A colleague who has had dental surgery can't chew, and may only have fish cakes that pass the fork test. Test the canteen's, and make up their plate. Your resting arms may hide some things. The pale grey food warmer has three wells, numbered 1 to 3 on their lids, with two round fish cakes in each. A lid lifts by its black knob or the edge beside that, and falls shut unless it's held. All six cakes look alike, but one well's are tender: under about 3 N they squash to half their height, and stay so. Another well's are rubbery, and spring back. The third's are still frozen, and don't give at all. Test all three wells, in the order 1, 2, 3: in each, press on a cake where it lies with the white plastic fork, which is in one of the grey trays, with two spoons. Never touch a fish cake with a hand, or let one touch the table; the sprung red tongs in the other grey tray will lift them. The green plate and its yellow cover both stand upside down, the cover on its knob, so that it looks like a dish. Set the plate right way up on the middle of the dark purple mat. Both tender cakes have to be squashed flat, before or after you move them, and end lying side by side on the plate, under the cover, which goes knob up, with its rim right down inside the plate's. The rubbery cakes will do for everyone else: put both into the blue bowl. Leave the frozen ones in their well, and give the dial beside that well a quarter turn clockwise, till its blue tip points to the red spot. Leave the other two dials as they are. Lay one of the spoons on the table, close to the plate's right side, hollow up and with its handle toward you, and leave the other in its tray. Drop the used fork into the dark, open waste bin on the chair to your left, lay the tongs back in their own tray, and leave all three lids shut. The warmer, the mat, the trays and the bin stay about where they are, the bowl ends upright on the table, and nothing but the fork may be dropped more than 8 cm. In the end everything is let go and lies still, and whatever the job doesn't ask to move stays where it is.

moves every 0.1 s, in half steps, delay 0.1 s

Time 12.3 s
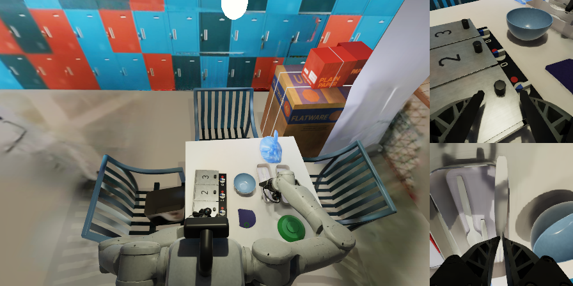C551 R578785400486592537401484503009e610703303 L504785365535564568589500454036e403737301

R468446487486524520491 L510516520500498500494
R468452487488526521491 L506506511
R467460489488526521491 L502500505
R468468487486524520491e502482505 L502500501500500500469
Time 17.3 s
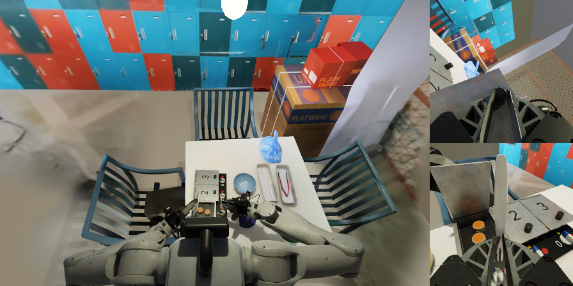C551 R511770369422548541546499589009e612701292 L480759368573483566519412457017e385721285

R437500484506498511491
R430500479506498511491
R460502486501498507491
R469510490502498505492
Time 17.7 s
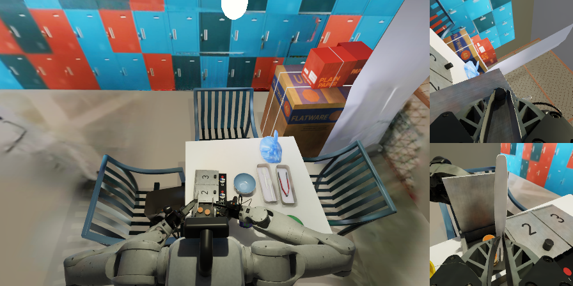C551 R500770366419541542545500589009e610708294 L480759368573483566519412457017e385721285

R471518495
R468520492500500504491
R481514498
R490518498
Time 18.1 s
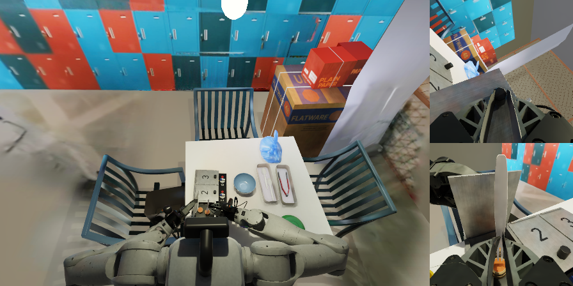C551 R494773365417538542545500589009e608713295 L480759368573483566519412457017e385721285

R497520501
R497520501
R497514501
R496512500
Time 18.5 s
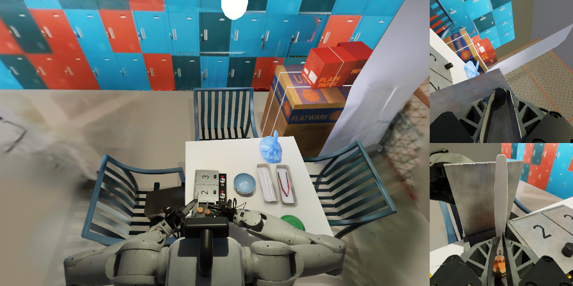C551 R494776365417538542545500589009e606715296 L480759368573483566519412457017e385721285

R498512499
R500512500
R500514500
R500512500
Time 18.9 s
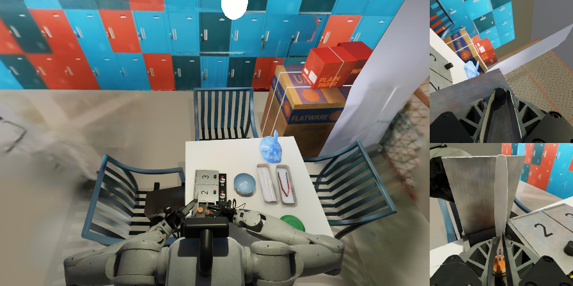C551 R494778365417537542545500589009e606716296 L480759368573483566519412457017e385721285

R501508498
R501506498
R501506498
R501506498
R501506498
R501506498
R500504500
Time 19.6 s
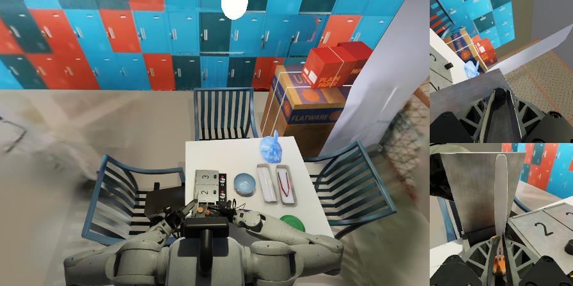C551 R494778365417537542545500589009e606717296 L480759368573483566519412457017e385721285

hold
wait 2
R500506500
R500510500
R500508500
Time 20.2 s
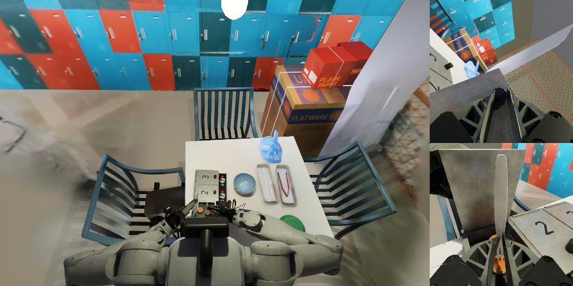C551 R494779365417537542545500589009e605717296 L480759368573483566519412457017e385721285

R501506498
R501506498
R501506498
R502506496
R503506497
R503506497
R503506497
R503506497
R503506497
R503506499
R503506499
R503506499
R503506499
R503496499
R501484498
R501476498
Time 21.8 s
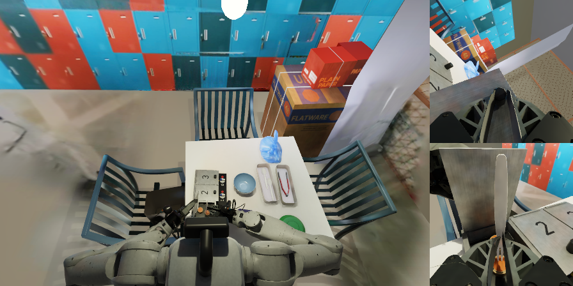C551 R494779365417538542545500589009e605717296 L480759368573483566519412457017e385721285

R498466504
R497474505
R497482507
R495486506
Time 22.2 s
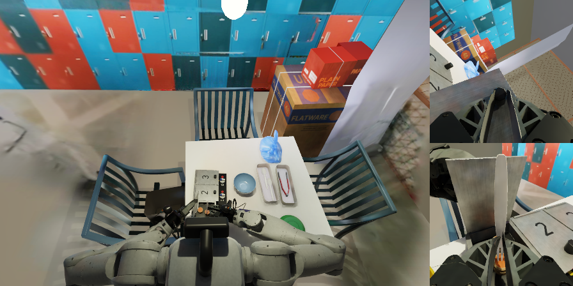C551 R494777364418539541545501589009e607715296 L480759368573483566519412457017e385721285

R495486506
R495486506
R495484506
R495484506
R497490505
R497492505
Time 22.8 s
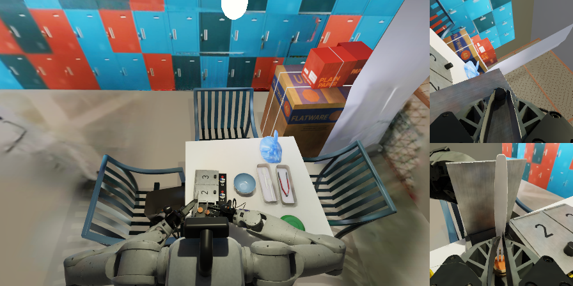C551 R494776364418539541545500589009e607715296 L480759368573483566519412457017e385721285

R497492505
R497492505
R498492504
R498492504
R498492504
R498492504
R498492504
R498494504
R499494502
R497496501
R497496501
R497496501
R497496501
R497496501
R498496499
hold
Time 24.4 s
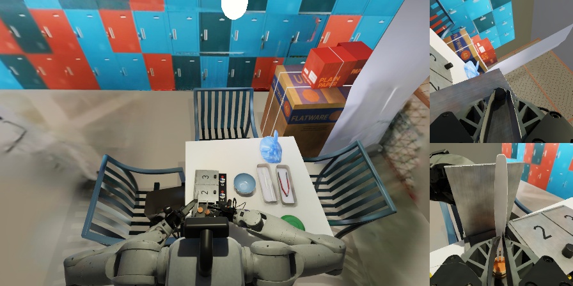C551 R494775365417538542545500589009e607715296 L480759368573483566519412457017e385721285

hold
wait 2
R509488500
R518476499
R541476506498500495492
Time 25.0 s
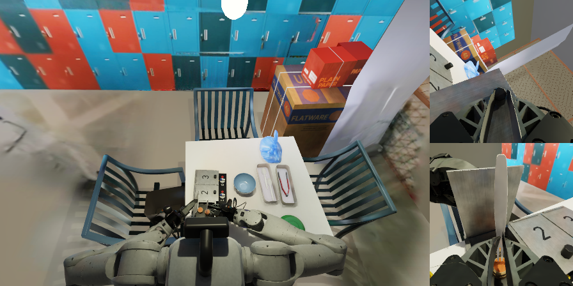C551 R495773365417538542545500589009e608712295 L480759368573483566519412457017e385721285

R562482513496500489492
R567488518497500488492
R564494523496500489492 L505502503500498504490
R565500526494500489492 L510502502500498509490
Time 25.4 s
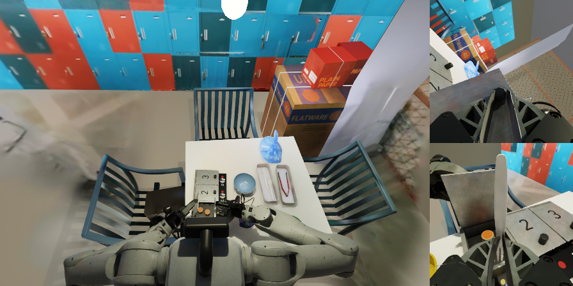C551 R507770367420545540545501590009e612704293 L481759368573484566520412456017e385721285

R573504532495500487492 L510502502499500511490
R552502522498500490492 L505502503499500506490
R536502541499502493492 L513504501500500513490
R529502557 L522508501502498523490
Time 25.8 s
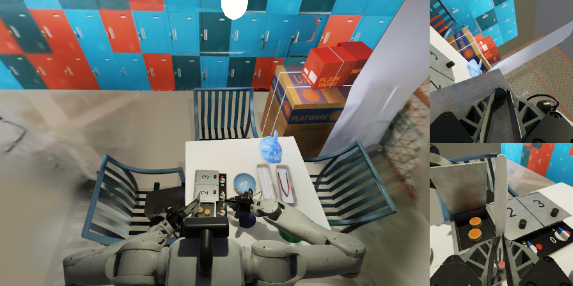C551 R517771372423551538544500590009e613700293 L483760368574489566526414457018e384720286

R532498574500502496491 L523508502501498527490
R521500549 L513504501501500518490
R509498553 L513506501501500518490
R504502563 L520510500502500525490
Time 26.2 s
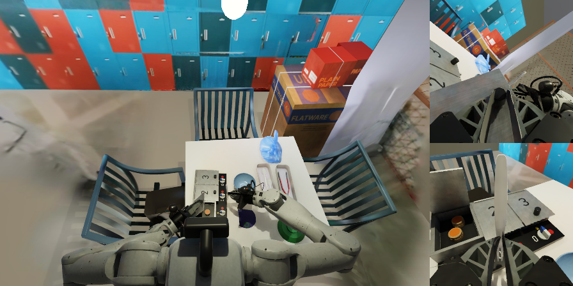C551 R521770383424553538545500589009e611703297 L487761368575499566538418456018e383719287

R505500575 L522512501502500525490
R507500561 L524516500501500531490
R505500546 L530520501502500538490
R503502526 L530524501501500540490
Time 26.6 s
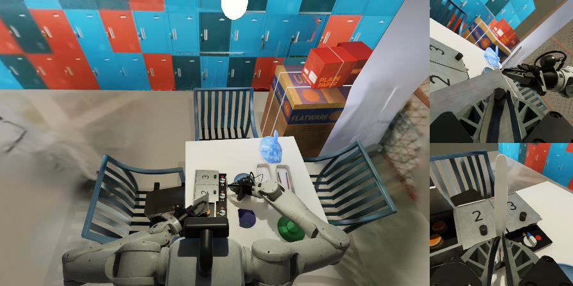C551 R521770395424553538545500589009e608709303 L492764368574514566554428456017e383719289

R502502510 L529526500502500538490
R504502502 L527528499502500538490
L526530501504500539490
L524534500503500541490
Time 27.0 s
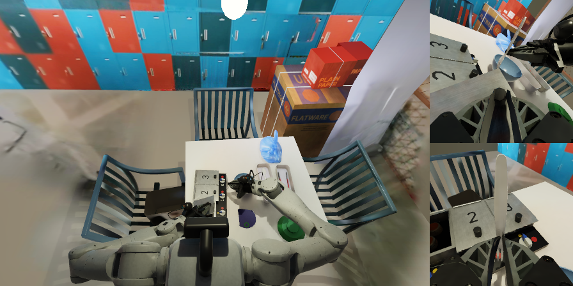C551 R522770397424552538545500589009e607710304 L499771368565536566574450454017e387724293

L522534499501498540490
L518536499502498538490
L518538499502500538490
L513540500501502540490
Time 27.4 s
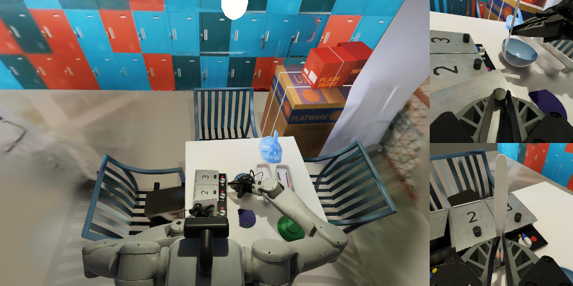C551 R522770397424553538545500589009e607710304 L503778368552552567585474455017e395731298

L512542499501500540490
L509534500504500530490
L504524500503500521490
L502512501501500512519
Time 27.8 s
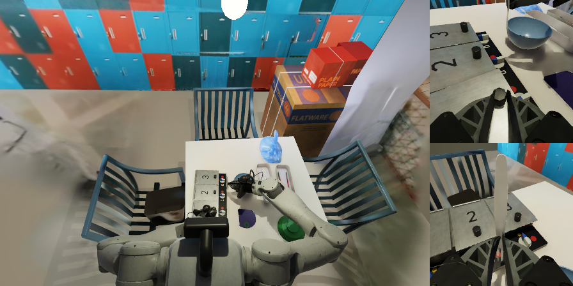C551 R522770397424553538545500589009e607710304 L505785368539562568589494454017e402737302

L500504500500500504519
L500502500500502500516
hold
hold
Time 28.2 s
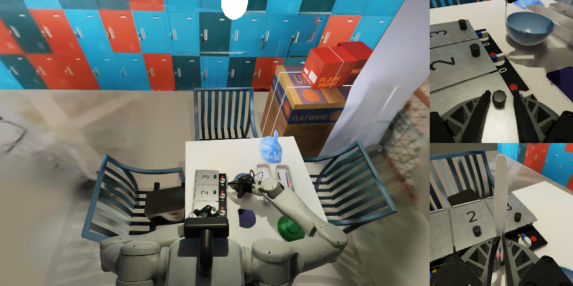C551 R522770397424553538545500589009e607710304 L505786368539563568589495454035e403737302

hold
hold
L500488500500500504500
L501476498501500507500
L505468527502500505500
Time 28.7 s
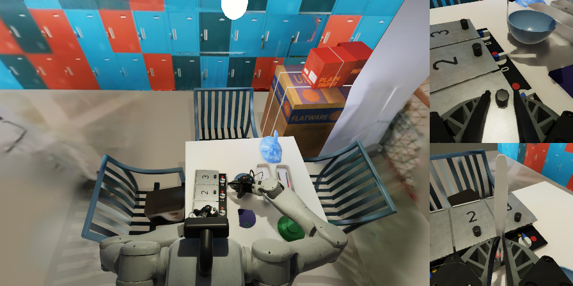C551 R522770397424553538545500589009e607710304 L504784368537564568589498454035e404737304

L501472555502500505500
L498486576
L500502577
L497510569
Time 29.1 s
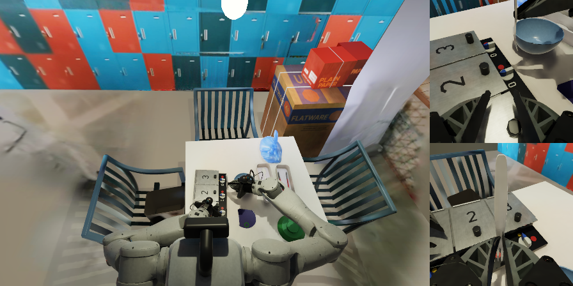C551 R522770397424553538545500589009e607710304 L504782380536564568589500454035e406737309

L500514566
L505522564
L509520548500500500495
L510514531500500500495
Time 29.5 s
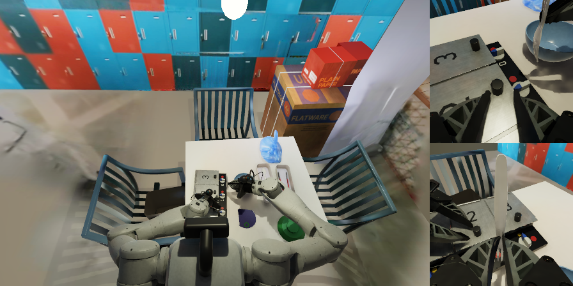C551 R522770397424553538545500589009e607710304 L505786391535564568589500454034e409736313

L508506515
L504500506
L502498501500500500469
L502498501500500500469
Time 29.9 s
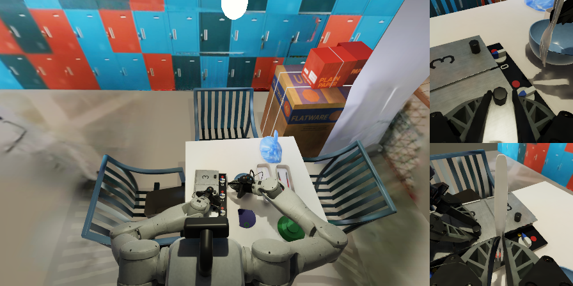C551 R522770397424553538545500589009e607710304 L506787393535565568589500454024e411737315

L502498501502500501483
L502498501502500501483
L502498501500500500483
L500492500501500494490
L500484500500500487490
L497472501499500473490
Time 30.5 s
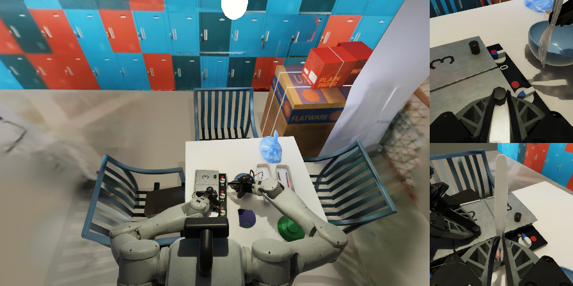C551 R522770397424553538545500589009e607710304 L506786393537564568589497454017e410736314

L495462502499500464490
L490460502500498462490
L487458500500498462490
L484460501498500462490
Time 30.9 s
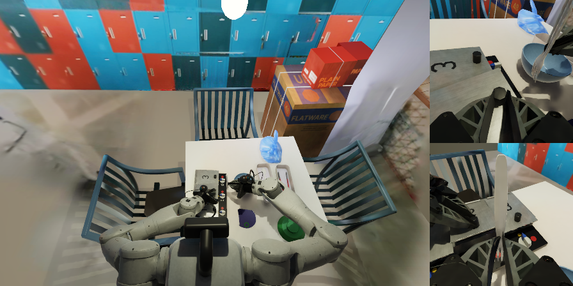C551 R522770397424553538545500589009e607710304 L504780393551554567586476454017e403734309

L482462501500500462490
L479464501500500462490
L477466502499500464490
L475468502499498464490
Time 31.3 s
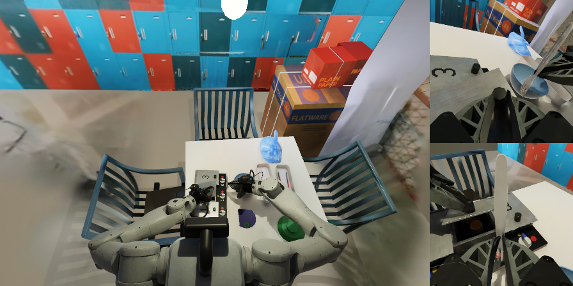C551 R522770397424553538545500589009e607710304 L501772393564538567576453454017e396731303

L472468503500498462490
L471470502498500462490
L468474503497500463490
L468476503499498464490
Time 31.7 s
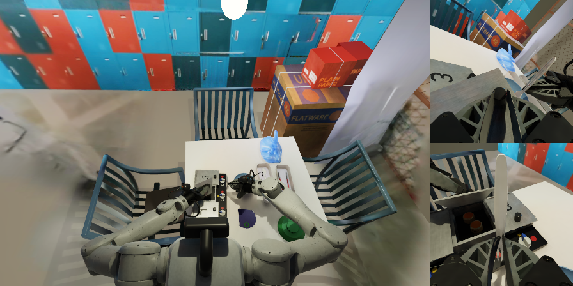C551 R522770397424553538545500589009e607710304 L495766393573518566558432455017e392729298

L466478502499498464490
L463482503499498464490
L466484502500498467490
L479492503499498478490
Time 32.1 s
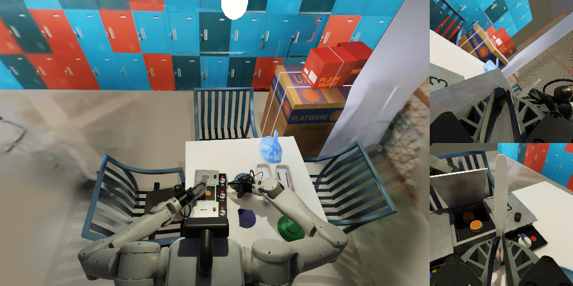C551 R522770397424553538545500589009e607710304 L488761394575500566539419456017e392729295

L483494503499500482490
L481494502499500482490
L483496503499500484490
L486498502498498486490
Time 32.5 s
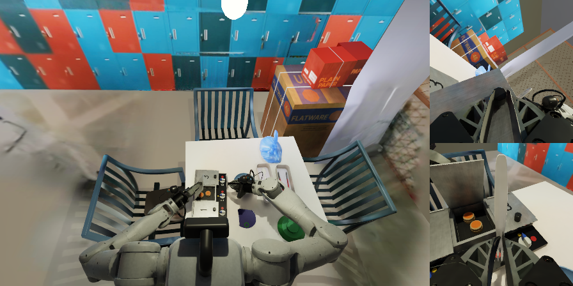C551 R522770397424553538545500589009e607710304 L485760394575491566528415456017e393731293

L488498503499498488490
L493498501499498493490
L493500501499500493490
L490498502500500491490
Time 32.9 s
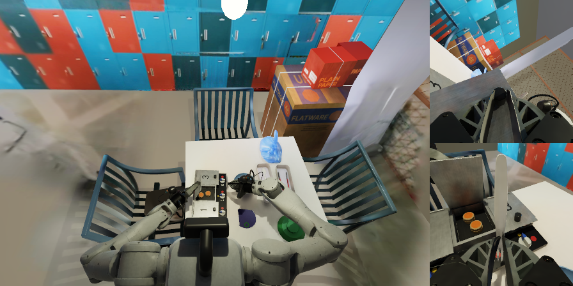C551 R522770397424553538545500589009e607710304 L483760394573486566523413457017e394732293

L490498502498500490490
L492500503499500493490
L497500503
hold
